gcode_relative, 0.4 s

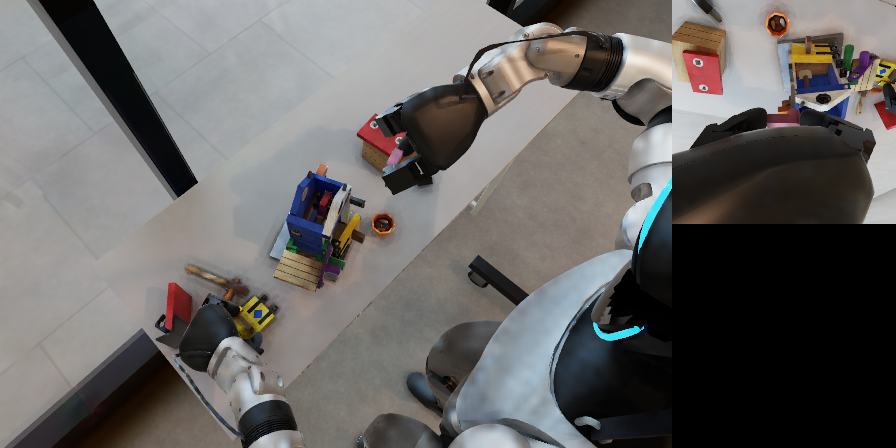R 285 -85 241, 38 11 -92, -25 97 1, 28, tips -20 70 129, -22 104 124, -51 43 53. L 335 187 28, -1 -49 -87, 100 -2 0, 41, tips 21 54 128, 17 98 126, 47 33 51. Camera 134 191 719, 28 -30 -91, -73 -68 0

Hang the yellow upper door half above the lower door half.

T1 G91 G1 X0.0 Y0.0 Z0.0 A0.0 B0.0 C0.0 S7.4
T2 G91 G1 X-0.3 Y-0.3 Z-0.6 A-0.1 B-0.2 C0.1 S23.9
T2 M100 (thumb) -0.7 8.1 -1.4
T2 M100 (index) -1.0 -3.2 -0.8
